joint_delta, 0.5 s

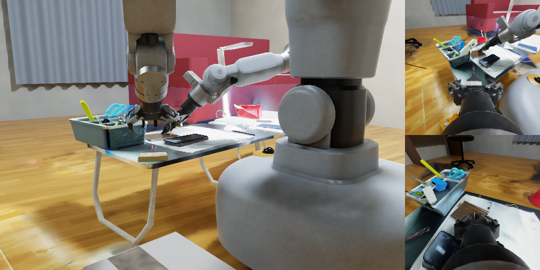R joints -16 77 -55 78 81 -21 44, 586 125 21, 65 31 -70, 43 -90 0, 17. L joints 66 12 30 -116 -68 -18 0, 342 334 83, 64 -40 -66, -53 -85 0, 101. Camera -443 828 259, 74 -64 -20, -66 -76 0

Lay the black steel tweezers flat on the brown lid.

R488443516611523490576501 L500500500500500500500501
